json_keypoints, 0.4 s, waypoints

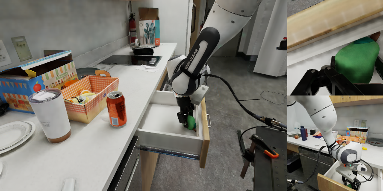R 484 -171 58, -25 -8 -97, 5 99 -10, 67. Camera 307 501 571, 49 -74 -47, -84 -54 -4
{"arm": {"points": [513.8, -161.5, 174.1, 481.8, -214.4, 62.5, 486.6, -128.0, 54.0]}}

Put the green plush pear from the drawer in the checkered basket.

{"arm": {"points": [514.6, -161.5, 175.4, 484.0, -191.3, 61.5, 486.3, -151.3, 57.6]}}
